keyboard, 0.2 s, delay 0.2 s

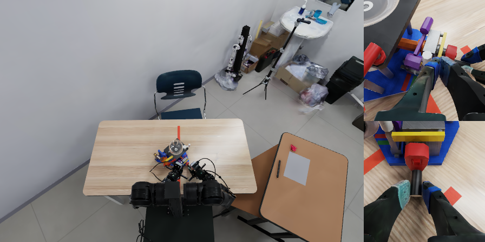R 47 1339 438, -59 56 59, 71 1 70, 13. L -5 1288 441, 47 41 78, 86 -1 -51, 0. Camera 1359, -1 85 53, 100 1 0

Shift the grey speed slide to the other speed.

R> x3 L> a3 w3
